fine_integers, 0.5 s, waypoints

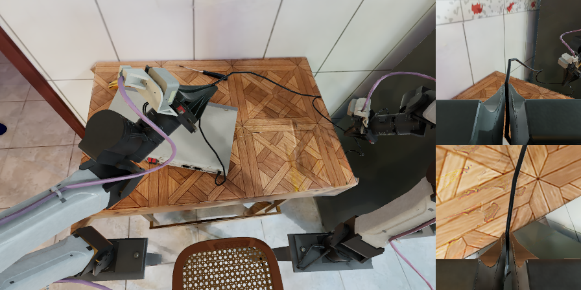R 343 -425 77, 37 52 -77, 92 -34 21, 3. L 285 44 339, 61 -72 34, -77 -64 0, 3. Camera -16 70 681, 45 -9 -89, -3 -100 9
34288,-42510,7734,-22198,-16634,-9590,340,28492,4411,33929,13520,-6313,19269,323

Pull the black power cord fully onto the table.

35578,-42277,18880,-24669,-18944,-5373,0,28493,4430,33940,13524,-6323,19285,0
